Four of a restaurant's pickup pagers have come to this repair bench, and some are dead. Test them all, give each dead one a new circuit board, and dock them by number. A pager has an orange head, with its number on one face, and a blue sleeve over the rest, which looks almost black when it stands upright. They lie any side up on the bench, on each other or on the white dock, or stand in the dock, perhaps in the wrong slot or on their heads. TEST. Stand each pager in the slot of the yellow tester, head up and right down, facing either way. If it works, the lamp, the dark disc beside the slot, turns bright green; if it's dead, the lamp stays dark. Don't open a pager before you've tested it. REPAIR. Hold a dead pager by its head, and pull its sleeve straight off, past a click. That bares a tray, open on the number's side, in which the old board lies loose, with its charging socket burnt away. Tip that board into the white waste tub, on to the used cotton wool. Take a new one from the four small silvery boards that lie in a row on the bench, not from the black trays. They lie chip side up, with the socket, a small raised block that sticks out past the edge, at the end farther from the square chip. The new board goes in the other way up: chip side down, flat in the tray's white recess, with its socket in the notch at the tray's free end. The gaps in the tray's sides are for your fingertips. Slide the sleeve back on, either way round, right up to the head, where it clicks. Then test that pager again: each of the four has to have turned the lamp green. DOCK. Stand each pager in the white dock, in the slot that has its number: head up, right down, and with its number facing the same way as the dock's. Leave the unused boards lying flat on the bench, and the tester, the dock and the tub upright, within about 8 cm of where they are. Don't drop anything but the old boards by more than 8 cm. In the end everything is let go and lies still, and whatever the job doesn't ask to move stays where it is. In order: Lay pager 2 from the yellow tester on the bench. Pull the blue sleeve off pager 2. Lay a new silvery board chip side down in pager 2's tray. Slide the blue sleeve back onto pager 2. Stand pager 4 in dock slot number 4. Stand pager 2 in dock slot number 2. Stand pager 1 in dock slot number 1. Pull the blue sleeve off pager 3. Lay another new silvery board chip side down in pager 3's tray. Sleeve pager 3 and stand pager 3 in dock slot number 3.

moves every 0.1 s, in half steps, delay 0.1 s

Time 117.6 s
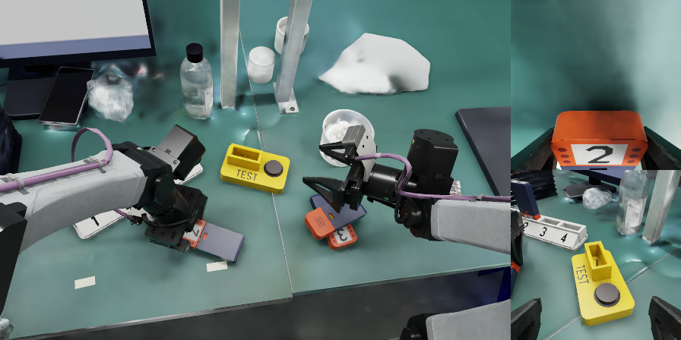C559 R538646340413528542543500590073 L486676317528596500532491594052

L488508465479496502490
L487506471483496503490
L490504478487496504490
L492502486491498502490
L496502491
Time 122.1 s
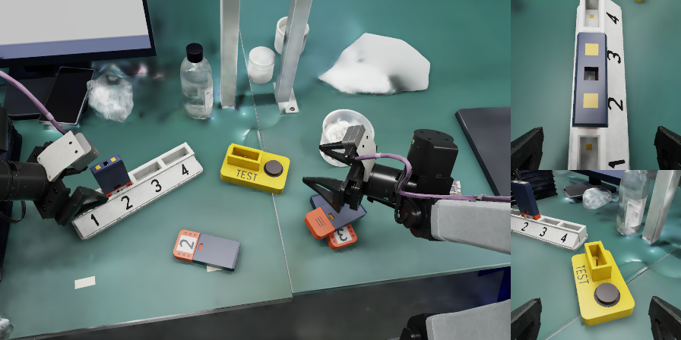C559 R538646340413528541543500590073 L443655329555573540561497421074

L503484515516504499500
L504484513514504499500
L504482513513504498500
L502484511510502500500
L503486507508502500500
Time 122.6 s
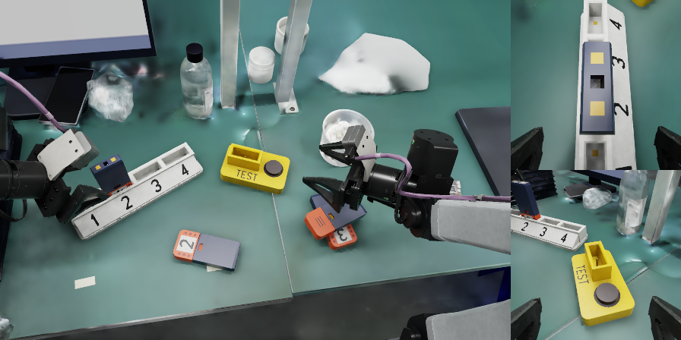C559 R538646340413528541543500590073 L444655331556571543561500420074

L502490502
L500492500
L500494498
hold
hold
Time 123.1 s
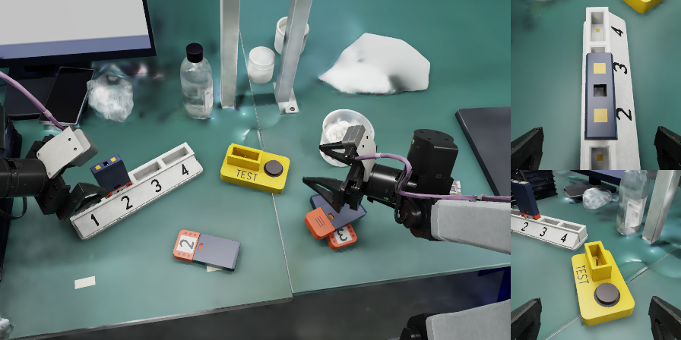C559 R538646340413528541543500590073 L444653332556570545560503420074

hold
hold
L504504503498498502469
L505508507500496502469
L512514514500496502483
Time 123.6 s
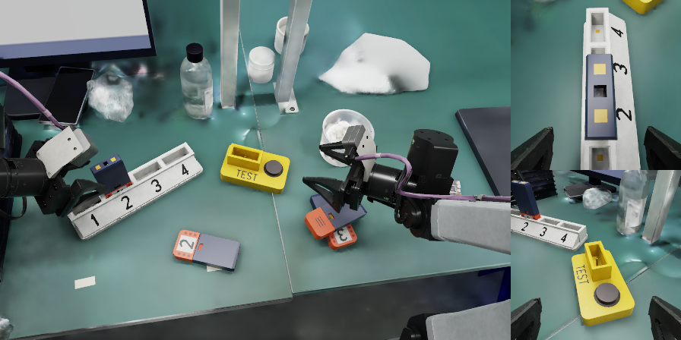C559 R538646340413528541543500590073 L444653332556569545560503420044

L515520519499494504500
L519528520
L521538518495496503500
L516544511491498502500
L511544506489500502500
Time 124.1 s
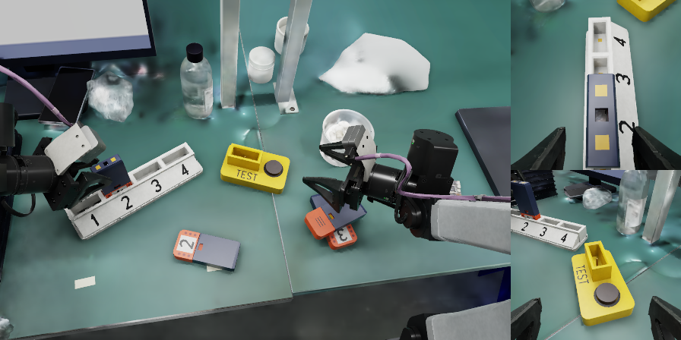C559 R538646340413528541543500590073 L447654334557568546560505420044

L507534503491498502500
L506526503493498503500
L506522503495498503500
L504522503493498503500
L504524503493498503500
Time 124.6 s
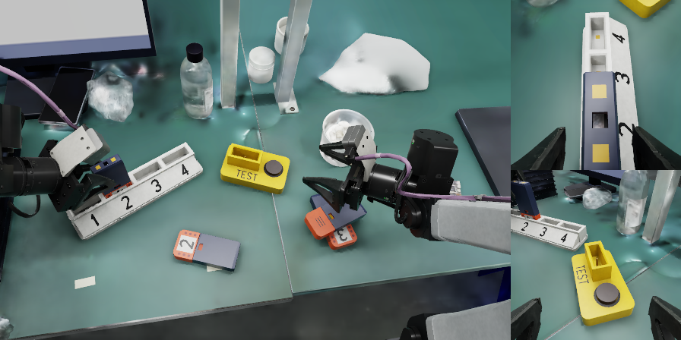C559 R538646340413528541543500590073 L447655334557569545560504420044

L504524503493498503500
L504520503495498503500
L499510504
L497502504
hold
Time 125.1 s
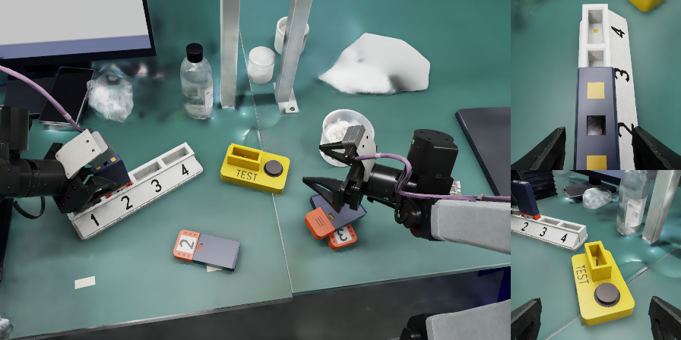C559 R538646340413528541543500590073 L448658334556570544560502420044

hold
hold
hold
L500500500500500500460
L500500500500500500460
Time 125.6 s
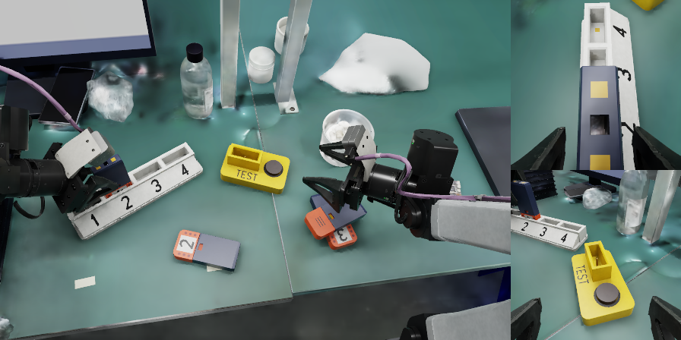C559 R538646340413528541543500590073 L448658334555571544560502420033

L500500500500500500478
L500500500500500500483
L500498500500500498483
L500498502498500498483
L499492506501500496490
L498484510
L498470512507500497490
L499456514513500498490
L500440512516500499490
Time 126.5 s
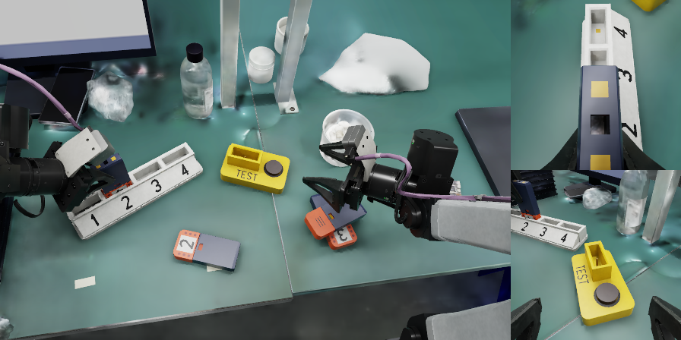C559 R538646340413528541543500590073 L448658335555571544560502420017

L499420514523500498490
L499406514529500499490
L499398516531502500490
L499404516531502500490
L499412518531502500490
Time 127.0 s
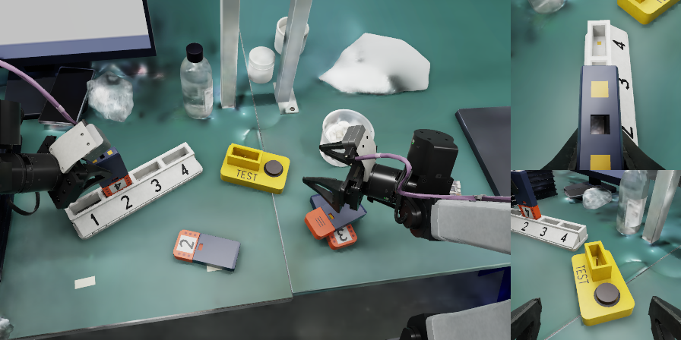C559 R538646340413528541543500590073 L448651334555568548561506421017

L499422516527502499490
L499428516524502500490
L499438516522502500490
L499444516520502500490
L499446514518502499490
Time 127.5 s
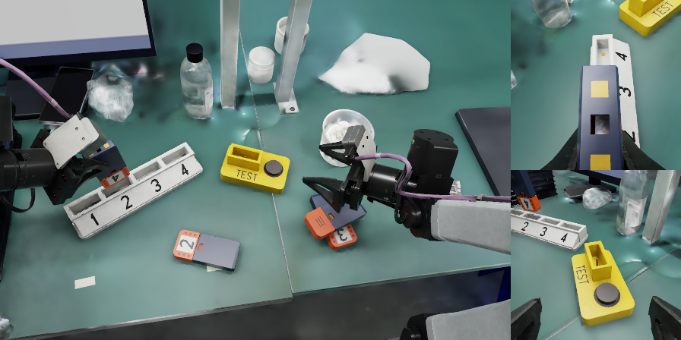C559 R538646340413528541543500590073 L448647335555566551561510421017

L499446514518502499490
L499446514518502499490
L499446514518502499490
L499452514518502499490
L498468510512502500490
L499488506506502499490
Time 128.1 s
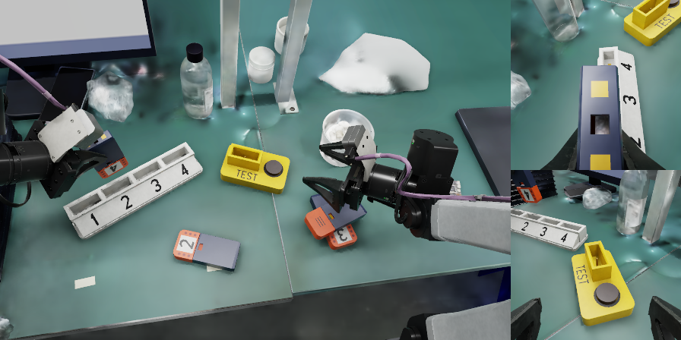C559 R538646340413528541543500590073 L448641336555562555561515422017

hold
hold
L502504498
L502504498
L500506498
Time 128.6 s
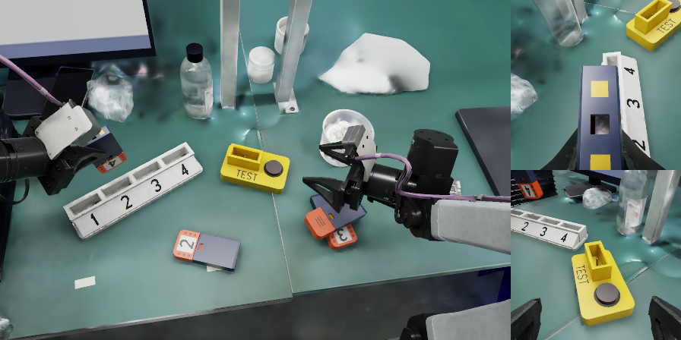C559 R538646340413528541543500590073 L448639337556561556560517422017

L500506498
L500506498
L500506498
L500506498
L500506498
L500506498
L500506498
L500506498
L500506498
L500506498
L500506498
R503514493469510504506 L500504500
R509528485437520509506 L500502500
R515532476400538514500
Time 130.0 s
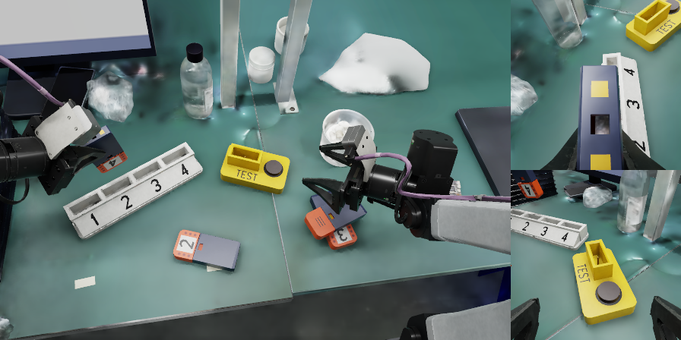C559 R539647339414530541544506589077 L448639337556561556560517422017

R517526473375552515500
R519510475369560514500 L512496510497486495490
R521504477370564512500 L527494519494470489490
R518504471370566510500 L557484531493444470490
R516504466370568508500 L587474533492426454490
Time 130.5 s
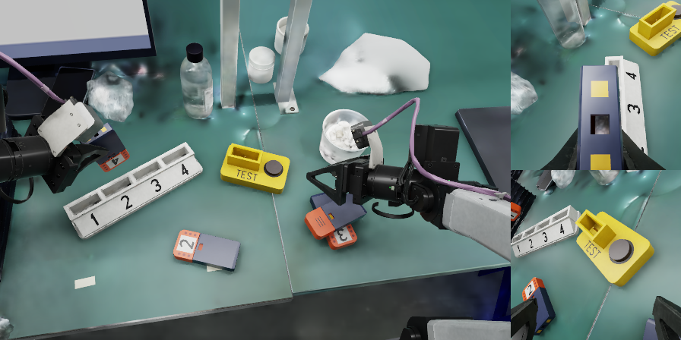C559 R542648337423552538564564542078 L452640339554560559567512427017

R519500465373572503500 L613460525496418432490
R521496465376576499500 L620438524503414417490
R521496463379580494500 L618426520508416402490
R521502461378582487500 L616422520509420388490
R524504458379584481500 L611432517503426376490
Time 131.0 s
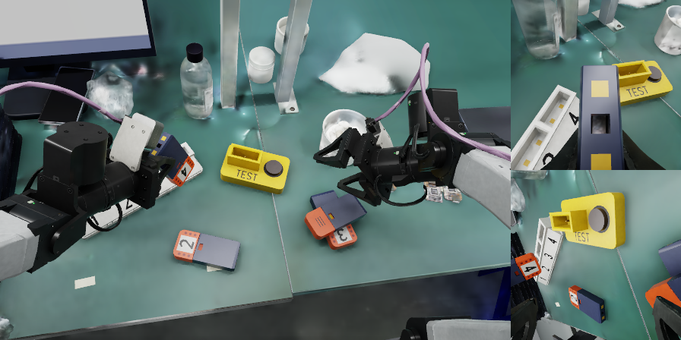C559 R545644335436573524563568463078 L482640335551545573586474456017

R527500456382586476500 L606450512496430367490
R526496458392586470500 L597462506489436362490
R526492458397582464500 L593462501488438357490
R517490475424560470500 L587462502485444355490
R512490488450542476500 L586458506485446353490
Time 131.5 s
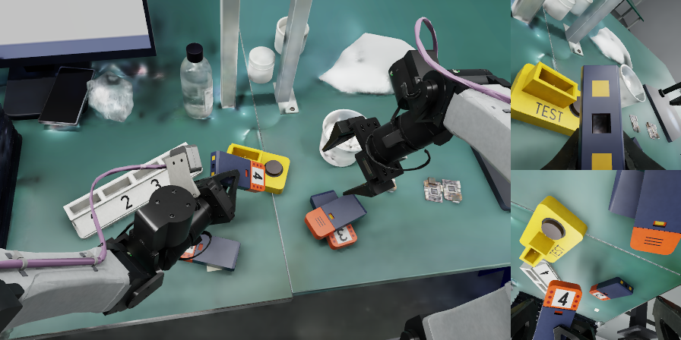C559 R547642335452587504541526412078 L506646332550525583563423485017

R505492493474520485500 L596460508486456369490
R501494496491504492500 L601472503486464388490
R501496494495498495500 L594480497494480426490
R500498492497498495500 L585486493500492459490
R500498492497498495500 L545482498504494478490
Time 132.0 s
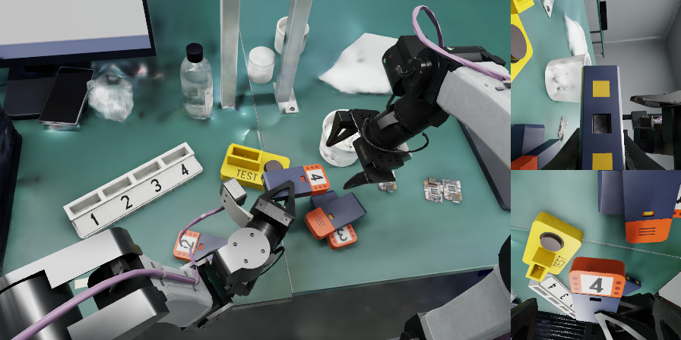C559 R548640336456590500531515406078 L532649329548506588509400503017

R500500492495498495500 L515478505505492487490
R500500492497498495500 L495480507504488491490
R500500492497498495500 L493482507504488491490
R501500494 L493482507502488490490
R503498494 L492482509504490491490
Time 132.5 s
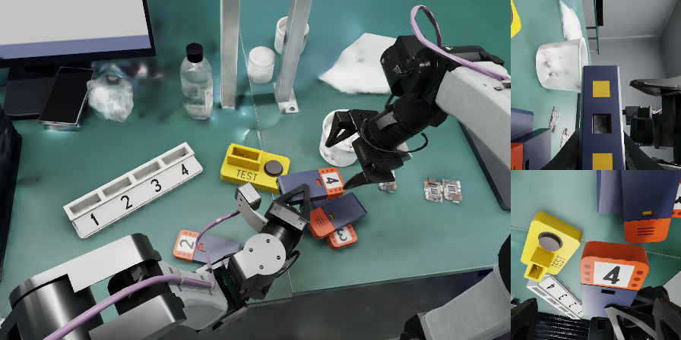C559 R547640336457590499532514406078 L535649329548505588507400502017

R503500496 L495484507503492493490
L497488506503494494490
L498496502
hold
hold
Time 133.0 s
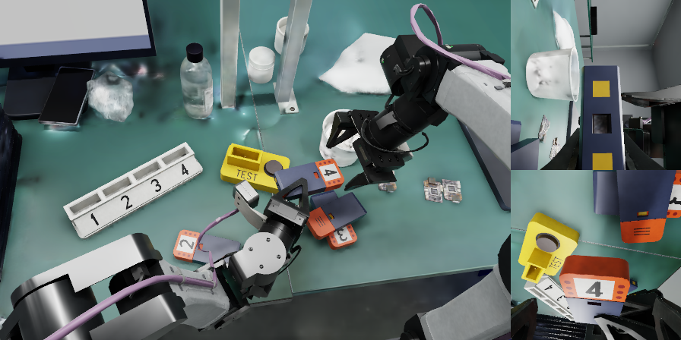C559 R548640335458591498532513406078 L533646330544501590502400500017

L502504498
L502504498
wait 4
R496502501497498504500
R491504502497498507500
R487512504492500511500
R481516503492500513500
R481522503488500508500
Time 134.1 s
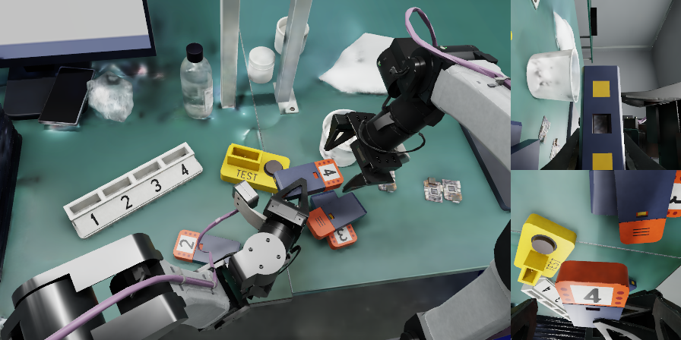C559 R547642335457590495532510406078 L533646330543501590502400500017

R482524501489502506500
R482522499489500504500
R484516499493500503500
R488508500
R492502500
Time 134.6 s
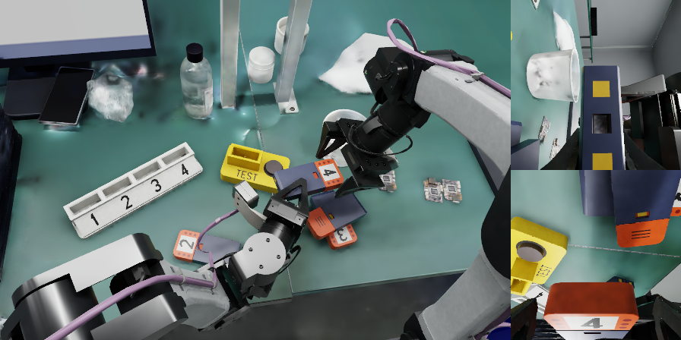C559 R545647335457589488533503406078 L533646330543501590502400500017

R494500501
R496500501
R496500499
R496500499
R496500499
hold
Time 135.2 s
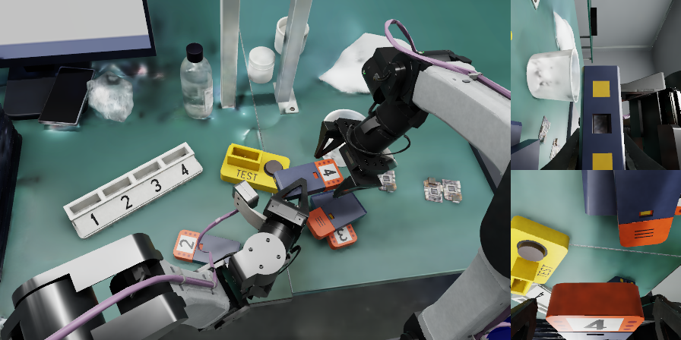C559 R544648335456589488533504406078 L533646330543501590502400500017

hold
hold
hold
hold
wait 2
R502500500500500500460
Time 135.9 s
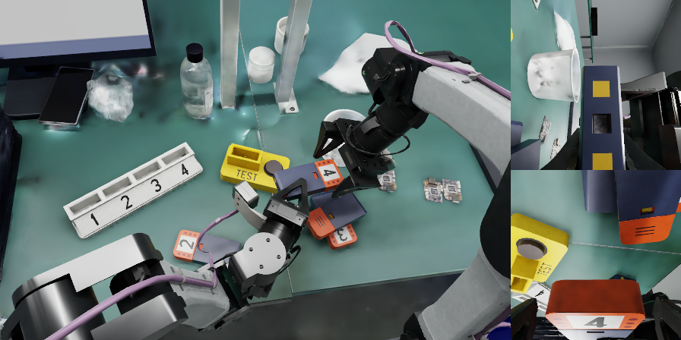C559 R544648335455589488532504405078 L533646330543502590503400500017

R500498500500500500460
R500498502500500500460
R500498502500500500460
R500498502500500500460
R500498502500500500460
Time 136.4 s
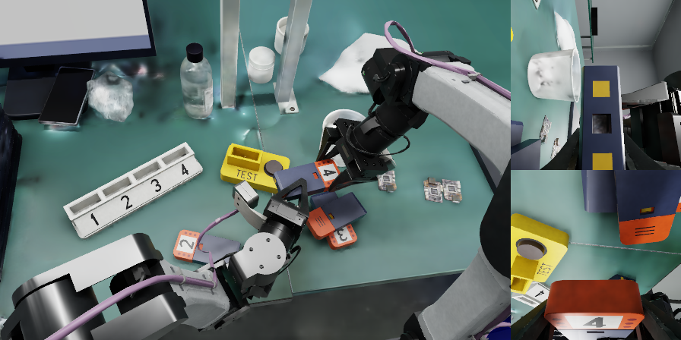C559 R544648335455589488532504405053 L533646330543502590503400501017

hold
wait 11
R500500500 L500500500500500500521
R500502500 L500502502500500500521
L493498495500498498518
L486498487500496498500
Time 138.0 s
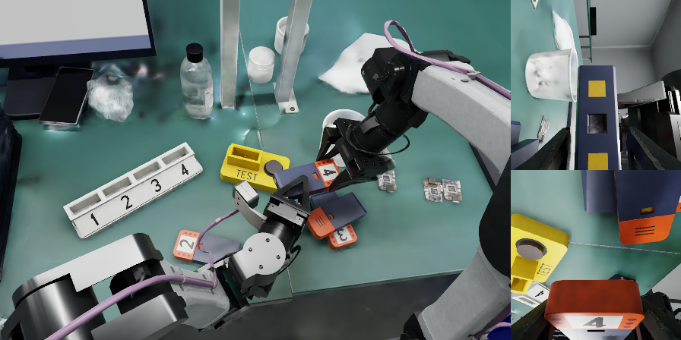C559 R544648335455588487532503405053 L533646330544501590502400500037

L475498469500494498500
L462500452500494498500
L453490438504500503500
L449470434509506504500
R502502498500498498490 L433462436520520522500
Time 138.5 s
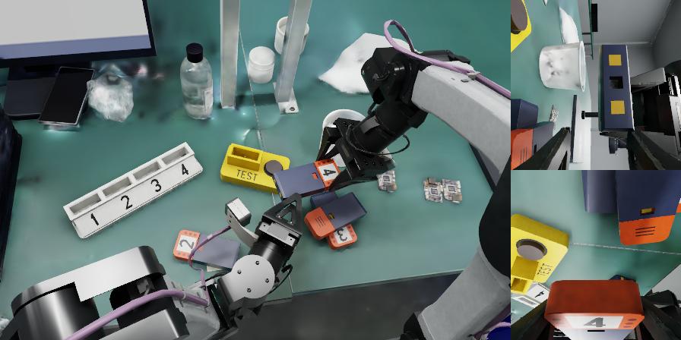C559 R544648335455589488533503405053 L530649322546501589503400500037

R502502498501496496490 L420462436531532540500
R504500511516480481490 L402470437543542561500
R506500523531464463490 L393474441551550573500
R493484550559442446490 L381488453556550580500
R482468574579426435490 L378500455558552584500
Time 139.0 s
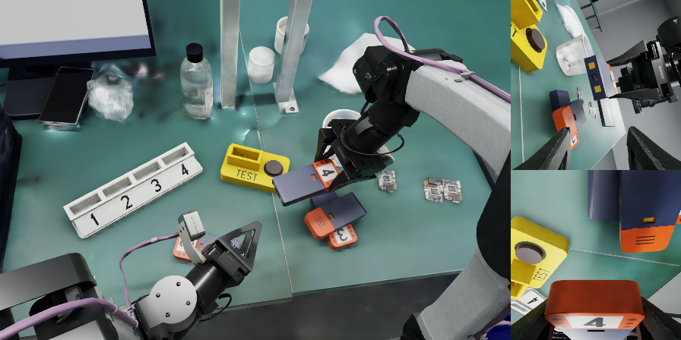C559 R543649336465593490542506409053 L510648309562506578533408481037

R469446588596424431490 L384508468554546579500
R462426595608426433490 L392514480549542574500
R455404597618438435490 L410516493548538568500
R453394597624446438490 L418520501545538563500
R453394587623464440490 L433520512548544560500
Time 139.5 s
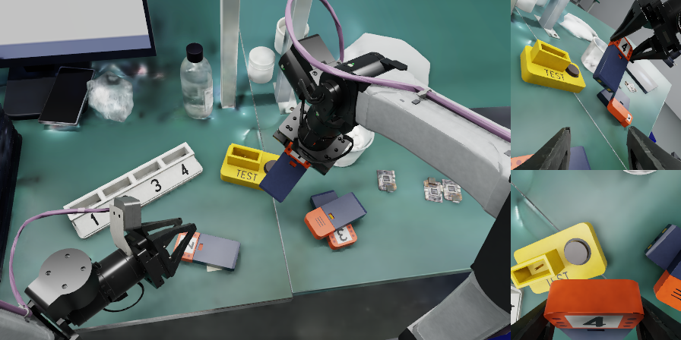C559 R531643344495595531584520450053 L484646309572513569561440448037

R452390583624476444490 L439516521550548556500
R454386573621496451490 L449506543556554549500
R457378565620508459490 L456496559561558542500
R457396553599516470490 L463506579551554534500
R458430541576520474490 L467514587540550526500
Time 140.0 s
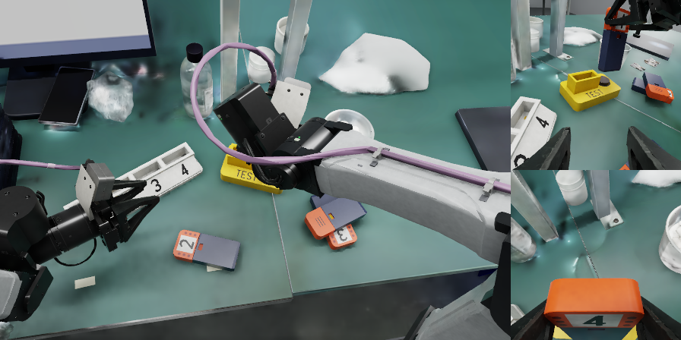C559 R518634352508559580598511482053 L469644324581514558559483421037

R460474527544516484490 L476514597523534517500
R464500516522510494490 L477512603511518508500
R477492512515508505490 L484510576501508504500
R484482511516508511490 L488510553496500501500
R488484508516508511490 L490512522492498500500
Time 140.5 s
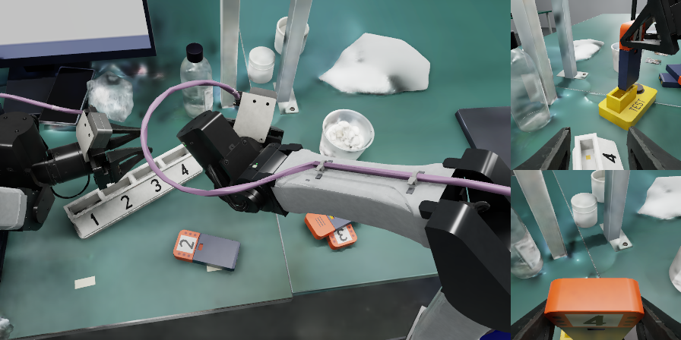C559 R511638354514546588599501483053 L465643346587510547547505412037

R489492506512508510490 L490514508492498500500
R493494505511508506490 L491518502490498500500
R497492504512508502490 L490516500490498500500
R499486506512508502490 L490516500490498500500
R499482506514508503490 L490516500490498500500
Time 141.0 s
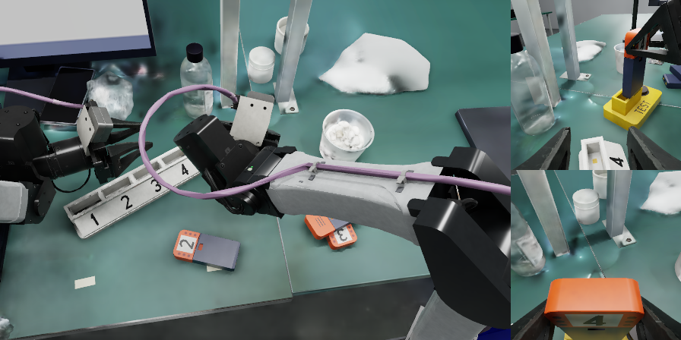C559 R510640353514546588598503483053 L465642348587510547547505412037

R501480506514508503490 L491514502492498499500
R501480506514508503490 L494510501
R501480506514508503490 L498506500
R501480506514508503490
R501480506512506502490
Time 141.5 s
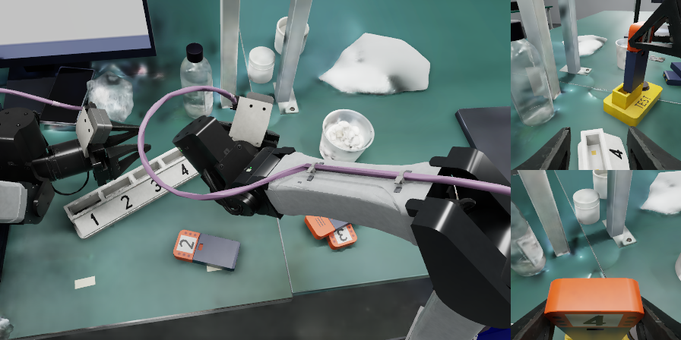C559 R509640353514546588598503483053 L464645348587512548548502412037

R503482507510506502490
R503486505507504503490
R502492502
R500496502
hold
